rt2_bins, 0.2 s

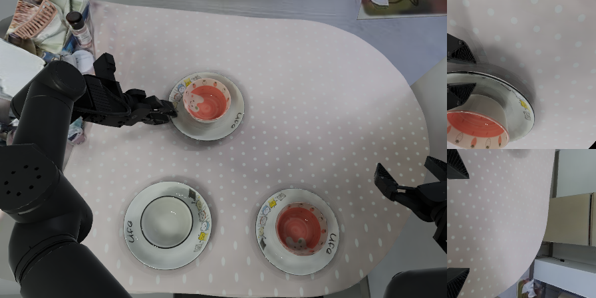R 372 -219 194, 81 12 -58, 16 -99 2, 108. L 527 300 38, 26 -57 -78, 30 -72 62, 28. Camera 132 217 878, 34 -7 -94, 1 -100 8

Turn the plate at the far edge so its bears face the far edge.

0 128 128 128 128 128 128 0 114 129 139 128 128 157 179
